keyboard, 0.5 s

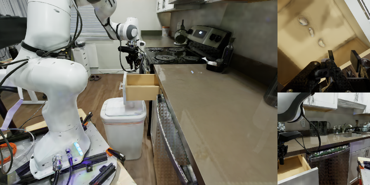R -38 346 1005, 1 100 3, -82 -1 57, 36. Camera 350, 0 49 87, 100 0 0

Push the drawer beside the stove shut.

> a60 f2 s23 i1 e11 l2
